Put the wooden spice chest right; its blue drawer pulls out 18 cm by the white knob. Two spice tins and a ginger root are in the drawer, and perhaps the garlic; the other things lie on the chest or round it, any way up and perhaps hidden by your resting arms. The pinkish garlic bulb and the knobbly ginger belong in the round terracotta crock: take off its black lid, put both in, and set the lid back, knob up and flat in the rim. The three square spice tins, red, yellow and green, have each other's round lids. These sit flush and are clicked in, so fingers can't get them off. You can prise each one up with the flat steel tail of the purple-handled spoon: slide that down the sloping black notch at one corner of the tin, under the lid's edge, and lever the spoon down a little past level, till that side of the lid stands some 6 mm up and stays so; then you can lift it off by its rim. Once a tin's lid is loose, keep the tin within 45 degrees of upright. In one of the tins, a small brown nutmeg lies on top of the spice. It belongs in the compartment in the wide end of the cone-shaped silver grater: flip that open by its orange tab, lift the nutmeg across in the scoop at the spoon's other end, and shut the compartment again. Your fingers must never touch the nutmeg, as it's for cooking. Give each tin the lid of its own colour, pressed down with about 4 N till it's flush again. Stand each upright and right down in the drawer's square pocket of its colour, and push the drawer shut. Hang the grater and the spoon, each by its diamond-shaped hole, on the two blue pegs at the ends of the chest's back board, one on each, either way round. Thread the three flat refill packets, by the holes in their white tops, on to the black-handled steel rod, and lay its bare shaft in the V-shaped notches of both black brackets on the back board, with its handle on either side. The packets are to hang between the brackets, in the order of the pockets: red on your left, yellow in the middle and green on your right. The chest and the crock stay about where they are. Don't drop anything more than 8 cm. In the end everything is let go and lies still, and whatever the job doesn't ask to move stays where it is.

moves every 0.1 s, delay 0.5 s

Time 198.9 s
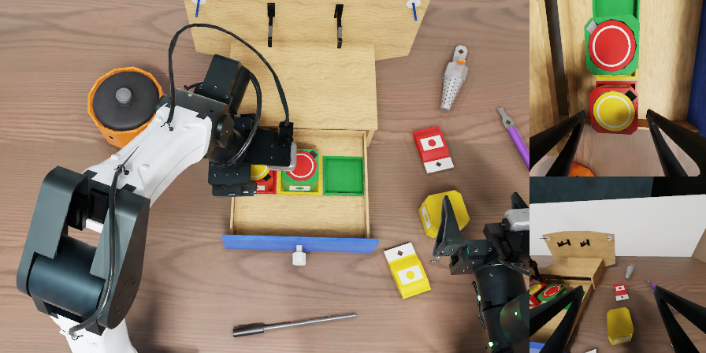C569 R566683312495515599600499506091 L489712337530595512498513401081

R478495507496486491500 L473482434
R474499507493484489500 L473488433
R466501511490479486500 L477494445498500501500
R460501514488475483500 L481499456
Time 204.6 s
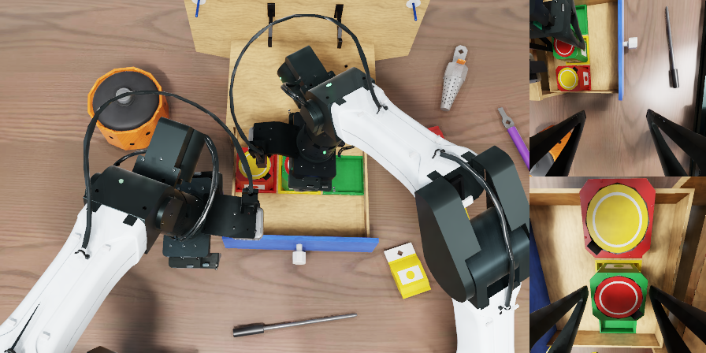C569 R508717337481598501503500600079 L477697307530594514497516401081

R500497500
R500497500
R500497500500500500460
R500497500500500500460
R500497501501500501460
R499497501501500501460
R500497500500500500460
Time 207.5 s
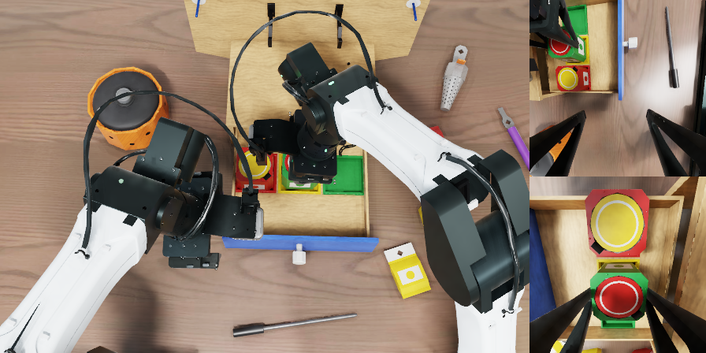C569 R507712337479598504503497600060 L477697307530594514497516401081

R512484505500515503490
R513490505500523504490
R514498502499528504490
R517508498496533504490
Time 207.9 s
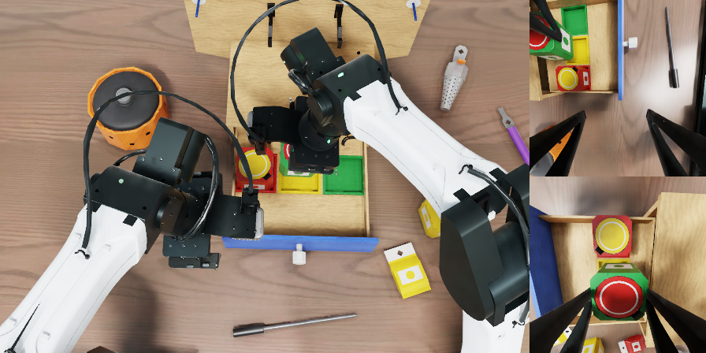C569 R507704338478597507503494600060 L477697307530594514497516401081

R520515494493537504490
R522517495493539504490
R522515496494540504490
R520513496494540504490
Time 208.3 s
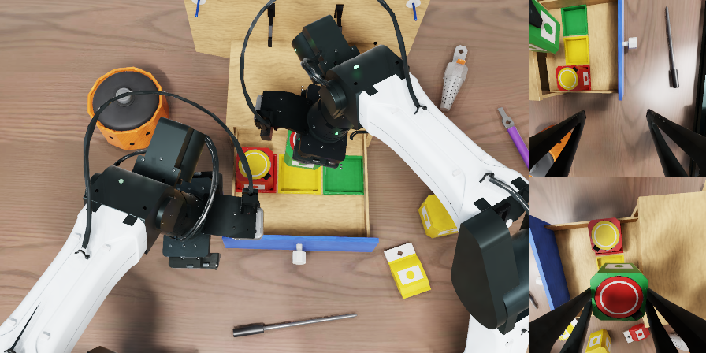C569 R509696340475596514521491597060 L477697307530594514497516401081

R519513495494540504490
R519514495495539504490
R520515495495539504490
R521519495494540503490
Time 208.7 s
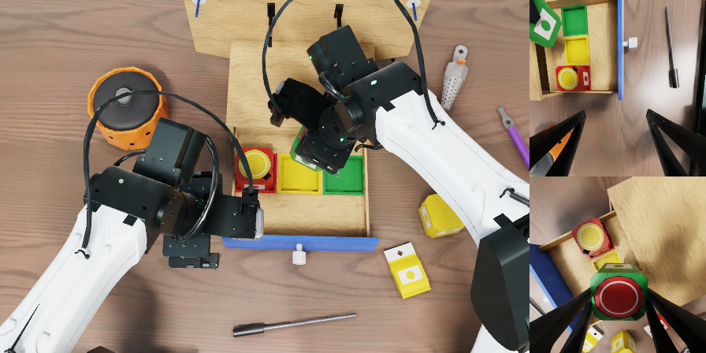C569 R513698339475595519549495587060 L477697307530594514497516401081

R522523495493540503490
R522523495493540503490
R522520495494539503490
R520518496496536502490
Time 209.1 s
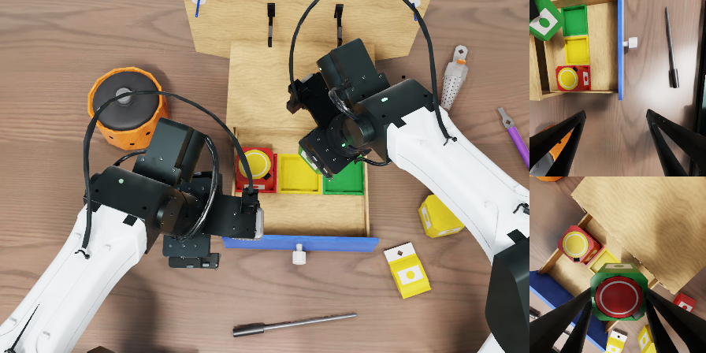C569 R518699339478594526580502560060 L477697307530594514497516401081

R519517497498532502490
R517524496498523500490
R514530495498515499490
R512526495498508498490
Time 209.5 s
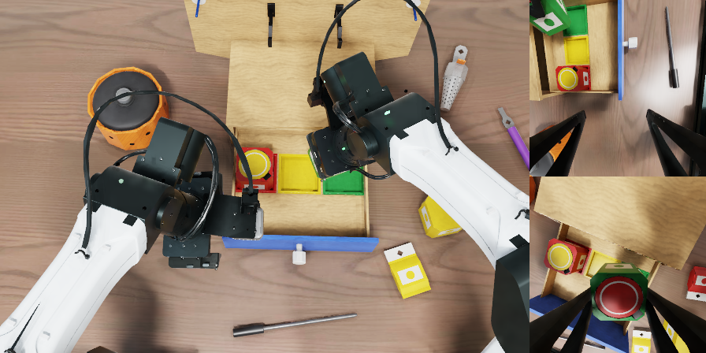C569 R522703338485595527596508526060 L477697307530594514497516401081

R511522494497505497490
R510518495497503497490
R510517496498503497490
R510517496498502497490
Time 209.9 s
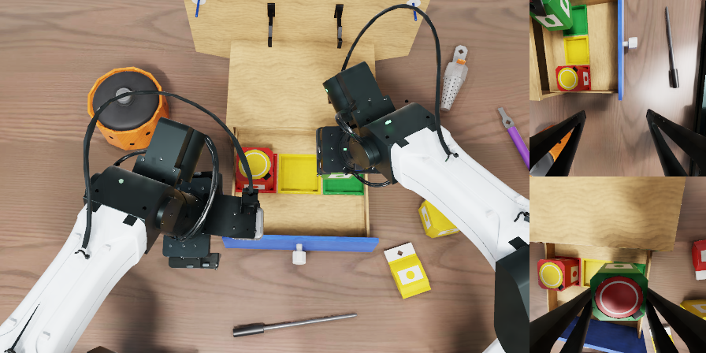C569 R524706338488594531599512502060 L477697307530594514497516401081

R510517495497502496490
R508513496497502497490
R505510498498501498490
R503509498
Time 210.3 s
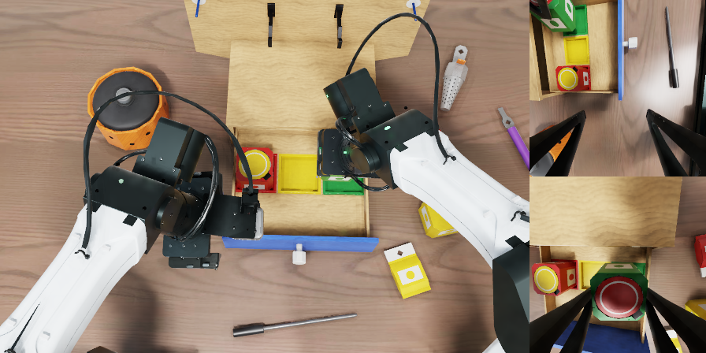C569 R524707338488594531599513500060 L477697307530594514497516401081

R502507498
R500504500
hold
hold
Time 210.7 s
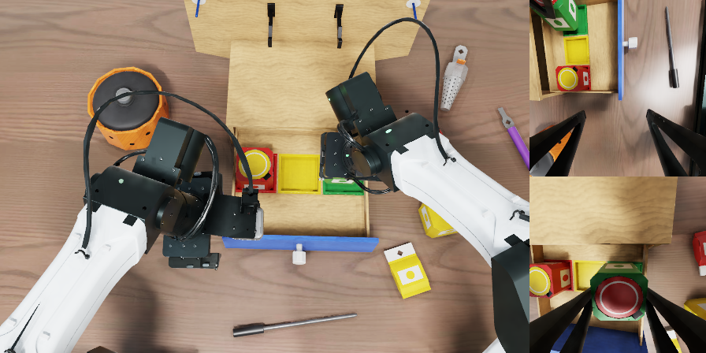C569 R526710337490595530599511498060 L477697307530594514497516401081

hold
hold
hold
R501501500501500500490
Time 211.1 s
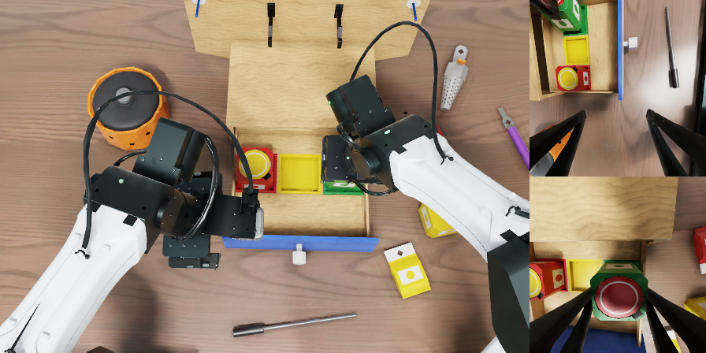C569 R527711336491595529599510498060 L477697307530594514497516401081

R502504501
R502504500
R502502499
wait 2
R502502498
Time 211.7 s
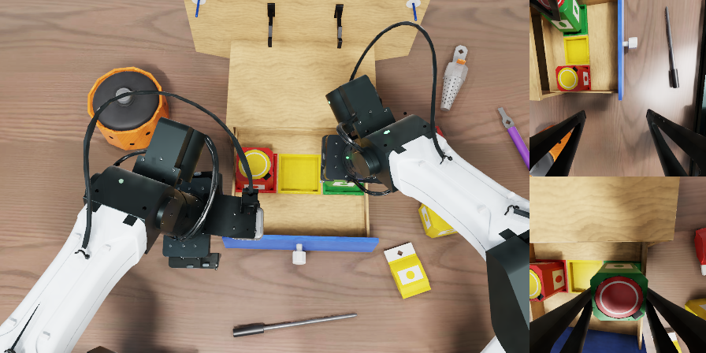C569 R527712337491595530599510498060 L477697307530594514497516401081

R503504497
R504505496500500499490
R504505496
R504504496
R504504496
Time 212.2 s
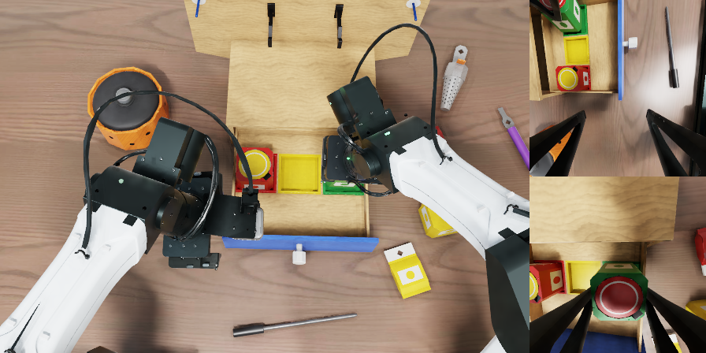C569 R527712337491595530599510498060 L477697307530594514497516401081

R503501496
R503500496
R503500496
R503500496
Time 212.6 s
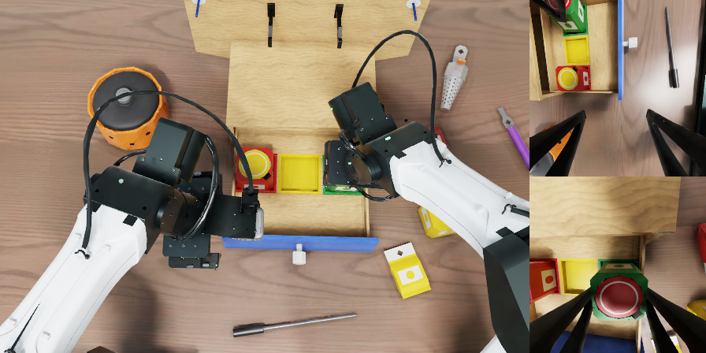C569 R528715336492595529600510497060 L477697307530594514497516401081

R503500496
R503500496
R503500496
R503500496
R503500497
R503500498
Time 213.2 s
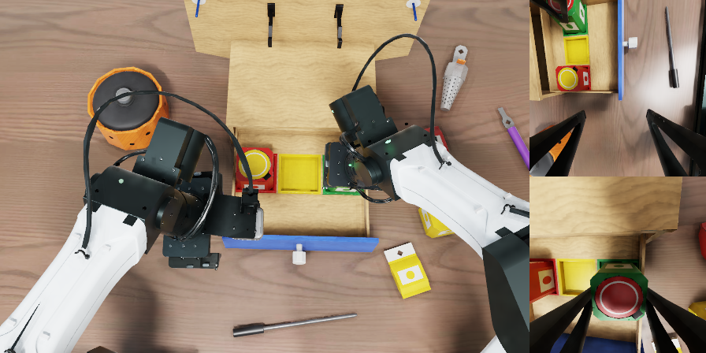C569 R528715336491595530599510497060 L477697307530594514497516401081

R503500498
R502500499
R502499500
R502500500
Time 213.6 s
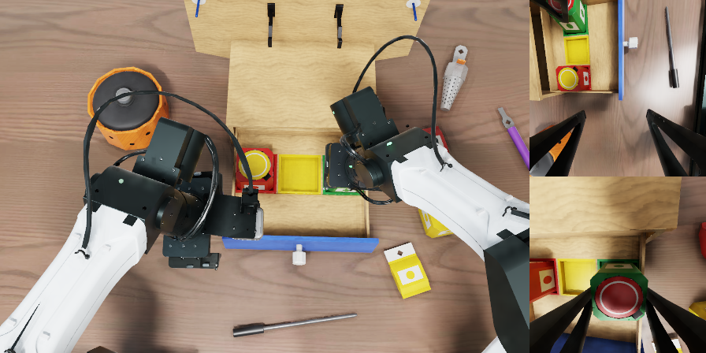C569 R528715335491595530599511497060 L477697307530594514497516401081

R502499500
R502499500
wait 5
R502500500501500499523
R502499500501500499523
R501500500501500499519
R494499504
R493500503
R494500502
R494500502
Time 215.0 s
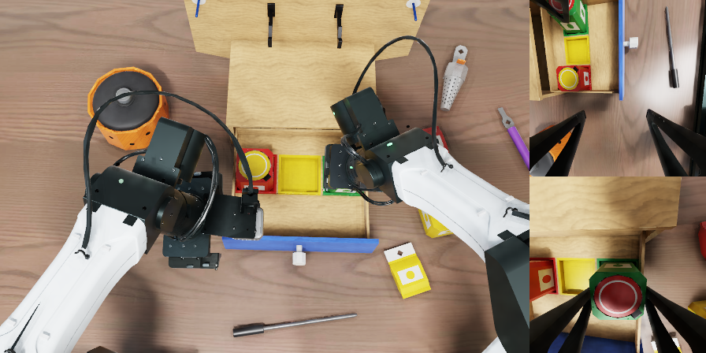C569 R530716334493595529600508497081 L477697307530594514497516401081

R494500502
R494500502
R496500501
R497500501
R497501500
R497501500
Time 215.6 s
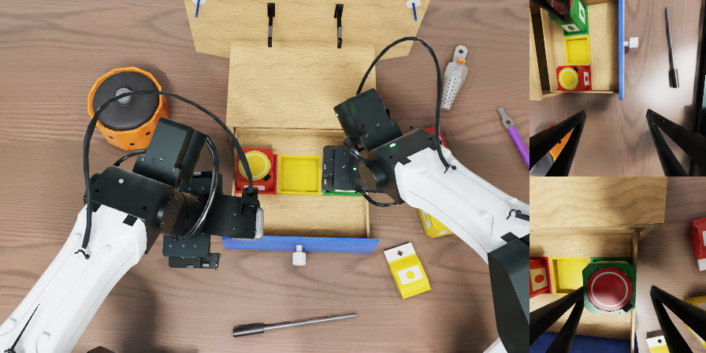C569 R531715335494595530600508497082 L477697307530594514497516401081

R497501500
R498501499
R498501500
R498501500
R498501500
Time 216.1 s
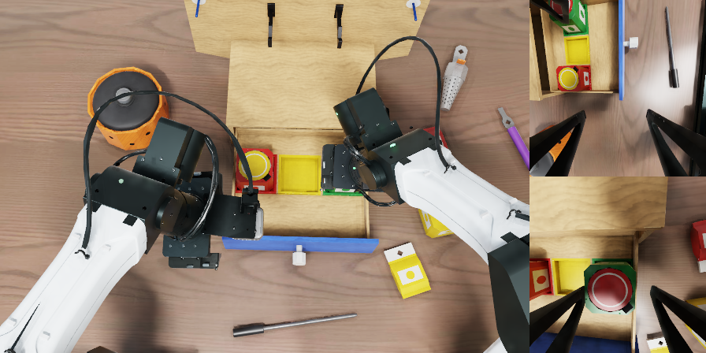C569 R530715335493595531600508497082 L477697307530594514497516401081

hold
hold
hold
hold
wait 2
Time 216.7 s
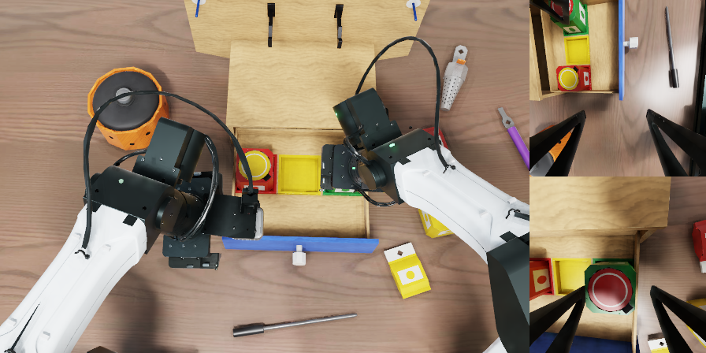C569 R530716335493595530600508497082 L477697307530594514497516401081

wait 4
R496488504502500502500
R493477508505500503500
R493471508506500504500
R495468505506500504500
R500465501503503505500
R503463500501505506500
R514475496494513508500
R522488493488520510500
R532494490483528513500
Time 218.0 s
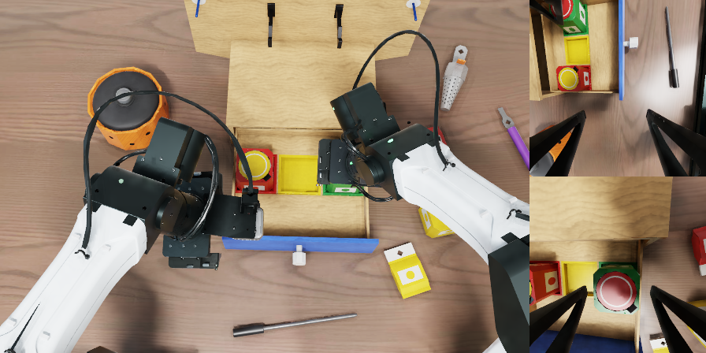C569 R529712336492594532599510498082 L477697307530594514497516401081

R533493489481531515500
R532494489481533517500
R530495490481533518500
R529499488480533518500
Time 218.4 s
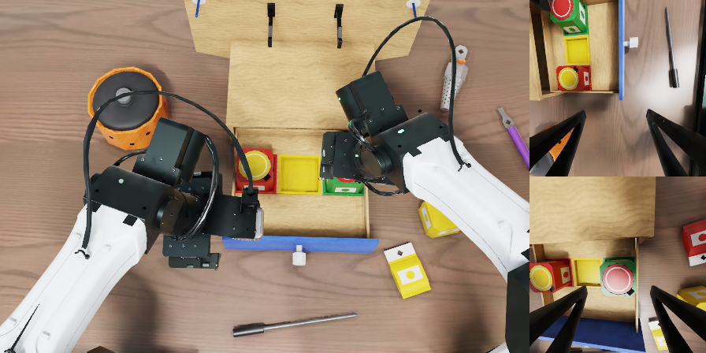C569 R532706334490596525598513487082 L477697307530594514497516401081

R528502487479533517500
R528504487479533517500
R528504488479533517500
R529504488479532517500
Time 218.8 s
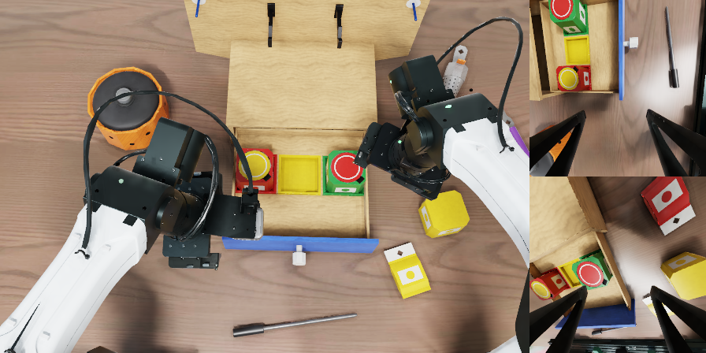C569 R545705329483598508585519451082 L477697307530594514497516401081

R528505488479532517500
R524508488482528515500
R519511487485524513500
R510514491492515509500
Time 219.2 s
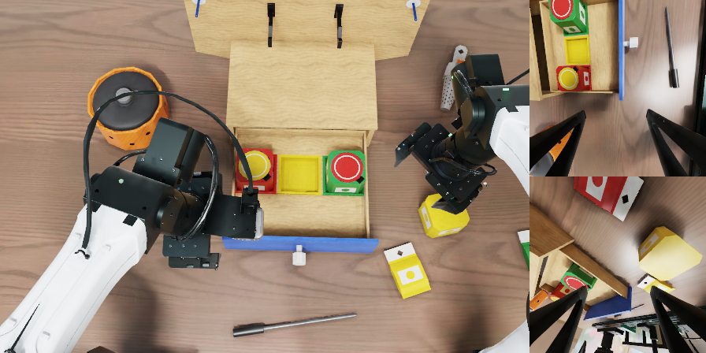C569 R556707324468595494559514420082 L477697307530594514497516401081

R503517492496509506500
R498514491497504504500
R498509490496503503500
R499506491497502502500
